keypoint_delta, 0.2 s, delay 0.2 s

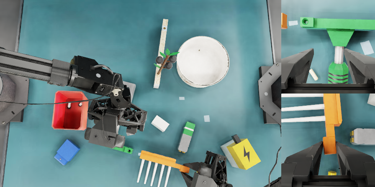R 130 742 -73, -60 75 29, 33 -10 94, 18. L -62 723 43, -3 90 -43, -97 7 23, 46. Camera 791, 0 98 20, 100 0 0

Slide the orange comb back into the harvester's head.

R496513493506501509497504484 L500525515471483486478493479
